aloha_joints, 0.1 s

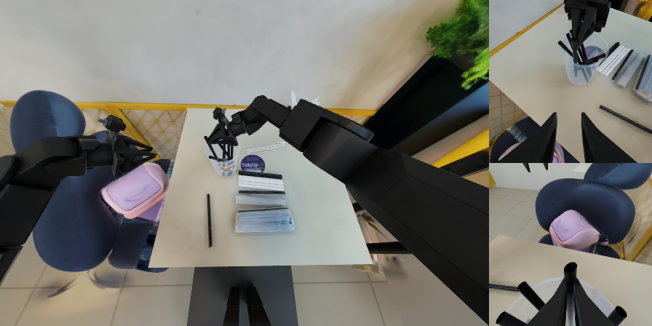R joints -56 -3 63 -31 -6 69 -23, 570 139 200, -27 88 -39, 96 28 -2, 6. L joints -4 -47 4 101 55 -47 -48, 470 292 270, 48 -62 -62, -79 -61 -1, 25. Torso joints 0. Base. Camera 219 25 654, 50 -2 -87, 0 -100 3
[-0.062, -0.824, 0.075, 1.766, 0.960, -0.817, -0.843, 0.25, -0.984, -0.055, 1.108, -0.534, -0.109, 1.205, -0.394, 0.06, 0.000, 0.000, 0.000, 0.000]

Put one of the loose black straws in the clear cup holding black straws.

[-0.062, -0.824, 0.075, 1.766, 0.960, -0.817, -0.843, 0.26, -0.986, -0.065, 1.128, -0.506, -0.086, 1.196, -0.437, 0.00, 0.000, 0.000, 0.000, 0.000]
